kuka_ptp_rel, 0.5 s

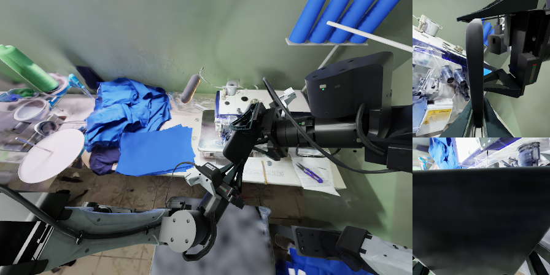R joints 47 80 78 -40 -16 68, 238 -79 284, 28 71 -65, -11 -64 -76, 98. L joints -85 115 57 74 -53 -19, 174 -68 248, 85 -50 17, -51 -67 54, 10. Camera 62 -3 566, 50 8 -86, 9 -100 -4

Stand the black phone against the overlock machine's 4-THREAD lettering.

R: PTP_REL {A1 1.00, A2 1.28, A3 2.33, A4 -0.22, A5 0.98, A6 0.95}
R: GRIP(80.3)
L: PTP_REL {A1 0.00, A2 0.07, A3 0.00, A4 0.05, A5 0.30, A6 0.06}
L: GRIP(0.0)
